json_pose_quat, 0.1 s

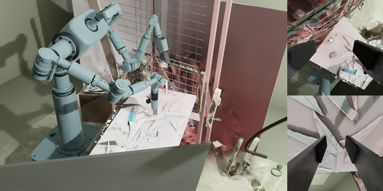R 442 81 58, -2 20 -98, -29 94 20, 45. L 410 395 275, 29 0 -96, 62 -76 19, 88. Camera 922 -1475 1290, -28 78 -56, 94 34 0
{"right": {"position": [0.442, 0.081, 0.058], "rotation": [0.006, -0.147, 0.984, 0.100], "gripper": 0.045}, "left": {"position": [0.410, 0.395, 0.275], "rotation": [0.052, 0.928, 0.342, 0.139], "gripper": 0.088}}

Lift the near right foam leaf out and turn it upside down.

{"right": {"position": [0.436, 0.065, 0.057], "rotation": [0.014, -0.251, 0.966, 0.054]}, "left": {"position": [0.409, 0.395, 0.275]}}
